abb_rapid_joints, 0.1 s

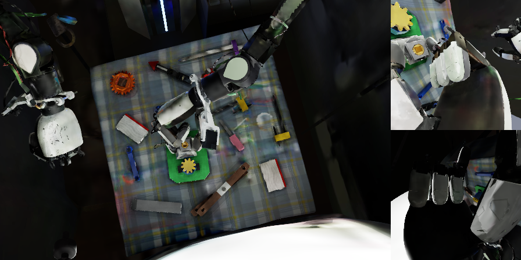R joints -14 -38 45 -56 -34 -27, 424 -334 130, -9 -1 -100, -98 -16 9, 47, tips 38 111 73, 40 40 79, 22 77 8, 37 76 -6, 51 75 -20. L joints 20 -81 75 109 -27 26, 500 -39 84, 29 -4 -96, -8 -100 2, 37, tips 45 -100 68, 42 -36 71, 27 -70 9, 41 -69 -5, 55 -66 -17. Camera 666 -52 1104, -19 5 -98, 23 97 0
T_ROB_R: MoveAbsJ [-13.8,-37.9,45.0,-56.5,-33.7,-27.1], vmax, fine, tool0;
T_ROB_R: g_MoveTo 46.6;
T_ROB_R: Set_thumb [38.2,111.5,72.9];
T_ROB_R: Set_index [40.2,40.2,79.5];
T_ROB_R: Set_middle [21.8,77.4,7.5];
T_ROB_R: Set_ring [37.4,75.9,-5.5];
T_ROB_R: Set_little [51.1,75.0,-19.6];
T_ROB_L: MoveAbsJ [20.2,-81.2,75.5,108.7,-27.0,26.2], vmax, fine, tool0;
T_ROB_L: g_MoveTo 36.6;
T_ROB_L: Set_thumb [45.0,-99.6,68.2];
T_ROB_L: Set_index [42.1,-36.1,70.6];
T_ROB_L: Set_middle [26.6,-70.1,8.6];
T_ROB_L: Set_ring [41.1,-68.6,-4.9];
T_ROB_L: Set_little [55.0,-66.2,-17.4];

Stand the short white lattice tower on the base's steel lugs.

T_ROB_R: g_MoveTo 52.4;
T_ROB_R: Set_thumb [38.3,111.0,72.8];
T_ROB_R: Set_index [40.2,41.1,79.3];
T_ROB_L: MoveAbsJ [20.7,-81.7,76.3,108.1,-27.4,27.1], vmax, fine, tool0;
T_ROB_L: g_MoveTo 18.8;
T_ROB_L: Set_thumb [45.0,-99.8,68.1];
T_ROB_L: Set_index [42.1,-35.9,70.7];
